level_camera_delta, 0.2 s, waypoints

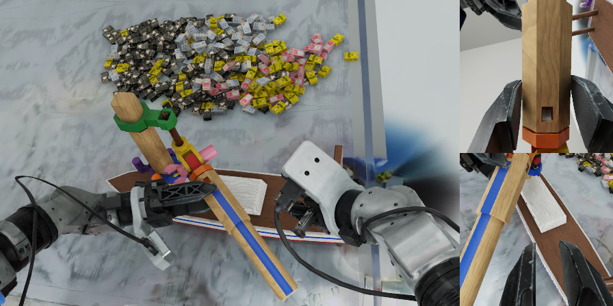R -36 545 297, -65 56 52, 63 1 78, 17. L -148 565 327, 99 6 11, -8 98 20, 36. Camera 717, -17 81 56, 98 21 0

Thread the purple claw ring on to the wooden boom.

R500500500500500500501 L503502496499501500464
